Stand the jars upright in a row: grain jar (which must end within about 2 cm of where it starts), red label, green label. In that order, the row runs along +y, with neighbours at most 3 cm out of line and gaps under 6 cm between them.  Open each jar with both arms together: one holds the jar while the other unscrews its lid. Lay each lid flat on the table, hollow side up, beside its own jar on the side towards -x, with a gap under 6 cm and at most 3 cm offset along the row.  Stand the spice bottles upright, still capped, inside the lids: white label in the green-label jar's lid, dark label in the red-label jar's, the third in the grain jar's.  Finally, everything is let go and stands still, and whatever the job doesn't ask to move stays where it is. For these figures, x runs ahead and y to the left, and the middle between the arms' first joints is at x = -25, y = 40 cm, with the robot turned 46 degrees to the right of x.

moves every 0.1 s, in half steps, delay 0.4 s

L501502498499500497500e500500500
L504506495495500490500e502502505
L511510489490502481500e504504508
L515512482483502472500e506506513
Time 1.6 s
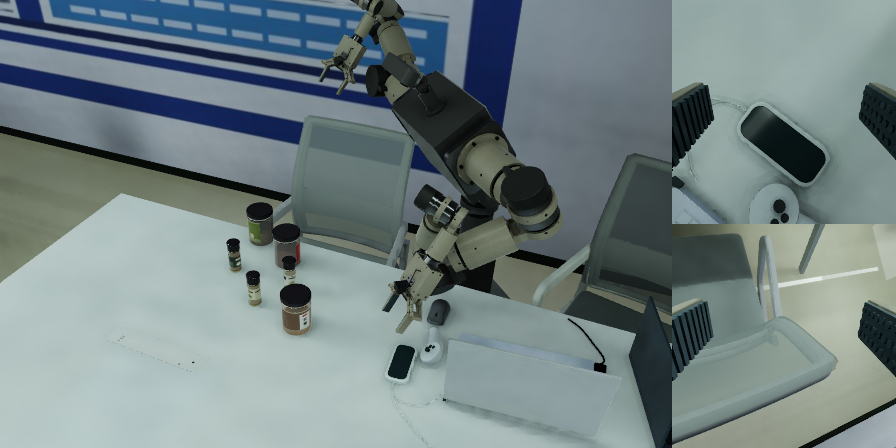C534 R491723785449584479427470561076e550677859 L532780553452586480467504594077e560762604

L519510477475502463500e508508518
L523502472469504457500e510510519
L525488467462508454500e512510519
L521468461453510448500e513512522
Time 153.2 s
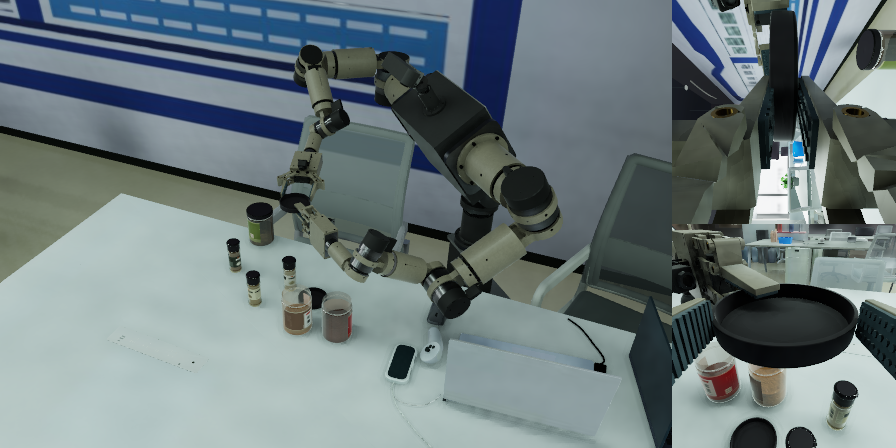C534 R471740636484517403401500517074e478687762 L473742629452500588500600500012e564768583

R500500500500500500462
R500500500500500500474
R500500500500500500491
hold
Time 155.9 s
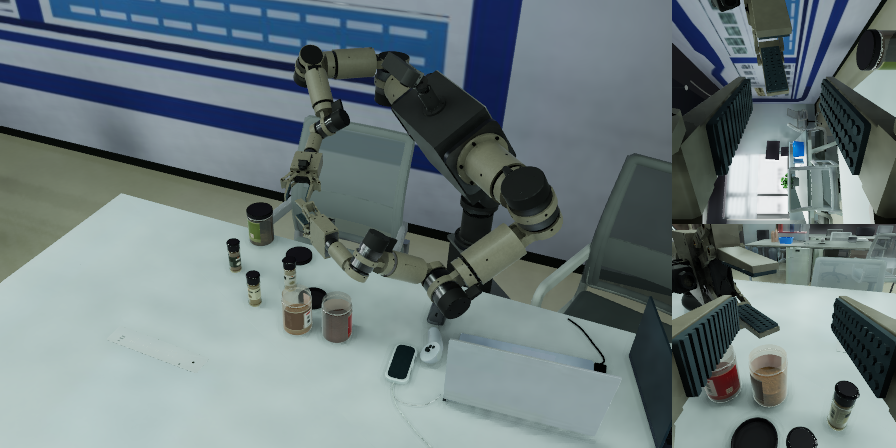C534 R472741636484517403401500516060e478687762 L473742629452500588500600500040e564768583

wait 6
R497508503e498506499
R488528510500504500500e492520499
R479556522498510499500e486540497
R474582535498512499500e482560497
R476602547500514500500e480574501
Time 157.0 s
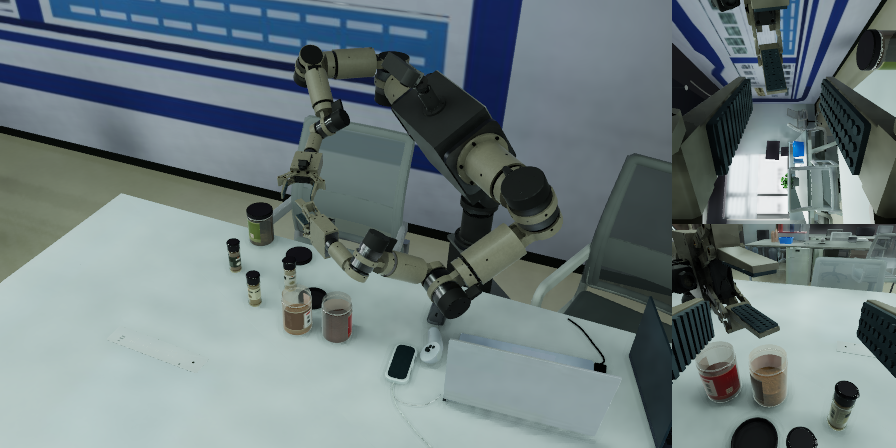C534 R472741636484516403401500516075e477689762 L473742629452500588500600500040e564768583

R483614558500516500500e482588502
R494622568500516500500e486596503
R505624579501516498500e493600506
R517622585503516499500e498600510
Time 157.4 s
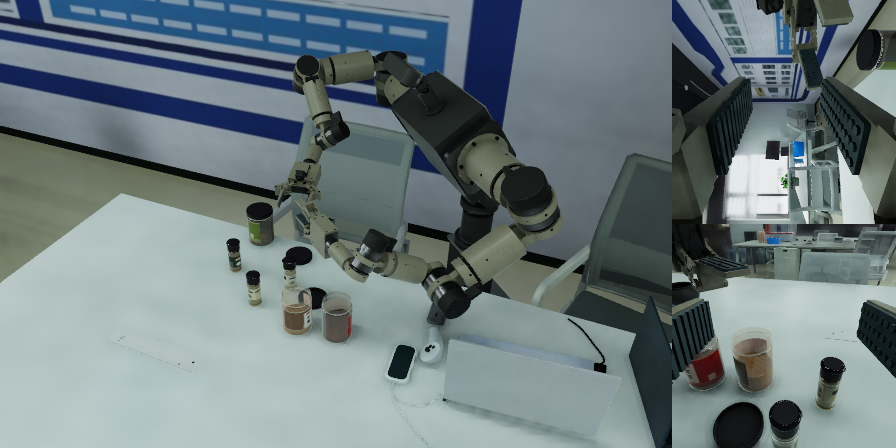C534 R467754642476515404403500524075e475697762 L473742629452500588500600500040e564768583

R525612588503516499500e507600511
R532600585503512497500e510590512
R537584578503510497500e514580514
R534566568503510499500e515568512
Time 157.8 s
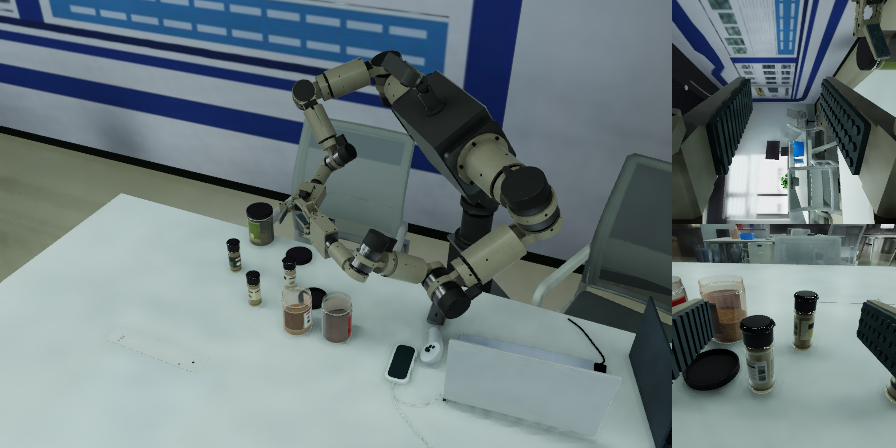C534 R466783660462514409408499538075e473720764 L473742629452500588500600500040e564768583

R528546551503506499500e514550509
R519526530e508528507
R507510511e504512501
hold
